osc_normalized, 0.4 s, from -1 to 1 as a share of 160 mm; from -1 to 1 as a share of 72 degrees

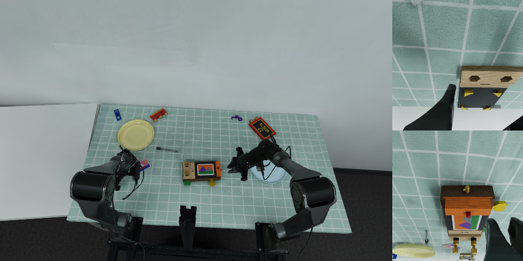R 247 -124 96, -6 49 -87, -99 -11 0, 16. L 192 390 49, -4 48 -88, -100 -7 1, 90. Camera -141 30 1025, 53 1 -85, 6 -100 3

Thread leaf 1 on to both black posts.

[0.000, 0.000, 0.000, 0.000, 0.000, 0.000, 0.68, -0.001, 0.010, 0.005, 0.002, 0.001, 0.000, -0.83]
